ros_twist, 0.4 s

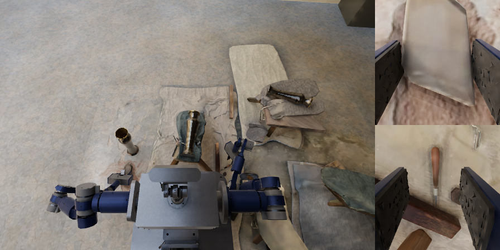R 369 -347 106, -6 0 -100, -87 -48 5, 37. L 316 446 17, 62 -5 -78, -9 -100 0, 50. Camera -120 -44 1502, 50 1 -87, 0 -100 -1

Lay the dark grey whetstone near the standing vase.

right_twist: {linear: {x: 0.000, y: 0.000, z: 0.000}, angular: {x: 0.00, y: 0.00, z: 0.00}}
right_gripper: {position: 0.036}
left_twist: {linear: {x: 0.003, y: 0.001, z: -0.004}, angular: {x: 0.00, y: 0.00, z: 0.00}}
left_gripper: {position: 0.010}
